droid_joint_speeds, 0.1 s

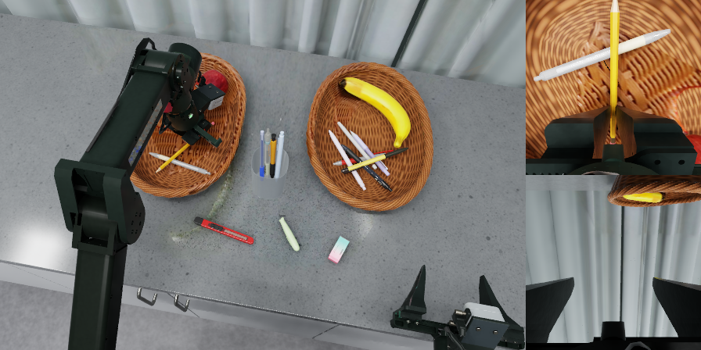R joints 0 3 1 -2 4 1, 245 -256 174, 100 -4 -6, 4 100 0, 84. L joints -3 148 135 -73 2 29, 512 214 23, 8 -6 -100, 53 85 -1, 6. Camera 93 10 775, 42 5 -90, 14 -99 1

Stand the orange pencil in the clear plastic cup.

[0.00, 0.00, 0.00, 0.00, 0.00, 0.00, 0.00, 0.00, -0.03, -0.05, 0.02, 0.00, 0.00, 1.00]
